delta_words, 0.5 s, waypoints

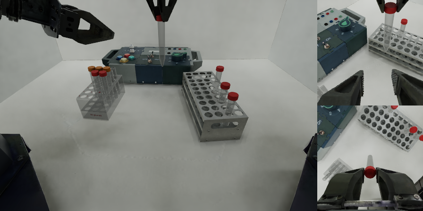R 4 54 406, 1 100 -2, 58 -2 -81, 19. L -113 75 352, 72 41 56, 61 3 -79, 31. Camera 313, -1 60 80, 100 2 0

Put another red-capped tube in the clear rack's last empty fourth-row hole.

R left 38 up 5 near 5 ccw 2 tipleft 1 close 13 L right 13 down 3 away 5 tipnear 1 ccw 2 open 1
